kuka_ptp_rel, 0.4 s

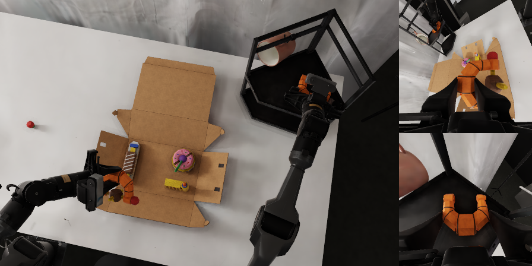R joints -8 129 -126 4 46 -3, 607 -403 191, 69 -11 -72, -16 -99 0, 98. L joints -20 63 -45 -52 40 110, 250 94 230, 44 -65 -62, -85 -7 -53, 35. Camera 122 -165 1272, 27 6 -96, 21 -98 0

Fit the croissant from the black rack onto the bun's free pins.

R: PTP_REL {A1 0.02, A2 1.28, A3 -1.40, A4 -0.03, A5 0.15, A6 0.04}
R: GRIP(99.4)
L: GRIP(0.0)
